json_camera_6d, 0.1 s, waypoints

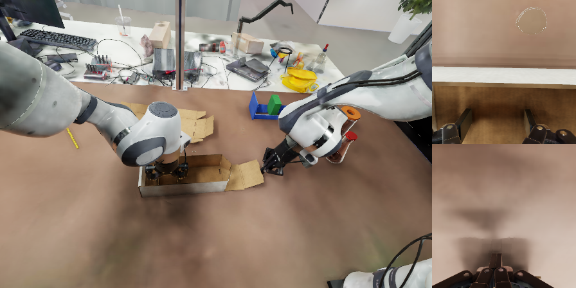R 182 109 843, -52 61 60, 17 76 -62, 1. L -177 138 785, -14 64 76, 98 -4 21, 70. Camera 717, 13 -63 -76
{"right": {"position": [0.182, 0.109, 0.843], "rotation": [0.835, 0.221, 0.504, 0.175, 0.762, -0.623], "gripper": 0.001}, "left": {"position": [-0.177, 0.138, 0.785], "rotation": [-0.158, -0.768, 0.620, 0.978, -0.035, 0.206], "gripper": 0.070}}

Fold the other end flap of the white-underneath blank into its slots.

{"right": {"position": [0.171, 0.089, 0.814], "rotation": [0.844, 0.224, 0.487, 0.153, 0.770, -0.620], "gripper": 0.002}, "left": {"position": [-0.177, 0.150, 0.801], "rotation": [-0.163, -0.773, 0.613, 0.977, -0.040, 0.210], "gripper": 0.070}}
